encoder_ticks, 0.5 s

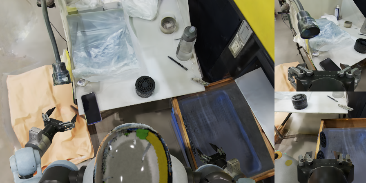R joints -131 75 64 126 16 -11 -37, 163 -313 43, 63 30 -72, 37 -93 -7, 68. L joints 108 -78 -72 -136 -15 33 42, 303 319 164, 78 -24 -57, -29 -96 -1, 104. Camera 19 -11 1215, 34 1 -94, 1 -100 -1
558,2903,2771,3479,2228,1919,1627,68,3272,1157,1232,497,1876,2428,2525,104

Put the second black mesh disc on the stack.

521,2879,2714,3395,2198,1981,1649,50,3272,1157,1232,497,1876,2428,2525,104
